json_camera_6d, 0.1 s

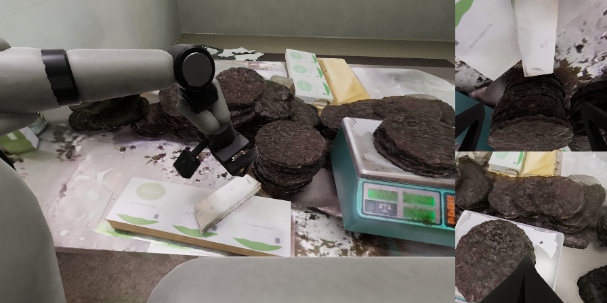R 605 -157 428, -7 -6 100, 100 -6 7, 0. L 7 22 528, 22 56 80, -61 -56 56, 89. Base. Camera 628, 0 -70 -72
{"right": {"position": [0.605, -0.157, 0.428], "rotation": [-0.060, -0.996, -0.066, 0.995, -0.065, 0.069], "gripper": 0.000}, "left": {"position": [0.007, 0.022, 0.528], "rotation": [-0.765, 0.607, -0.215, -0.606, -0.565, 0.560], "gripper": 0.089}, "base": [0.000, 0.000, 0.000]}

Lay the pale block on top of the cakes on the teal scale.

{"right": {"position": [0.605, -0.157, 0.428], "rotation": [-0.060, -0.996, -0.066, 0.995, -0.065, 0.070], "gripper": 0.000}, "left": {"position": [0.004, 0.024, 0.531], "rotation": [-0.767, 0.604, -0.218, -0.606, -0.569, 0.555], "gripper": 0.090}, "base": [0.000, 0.000, 0.000]}
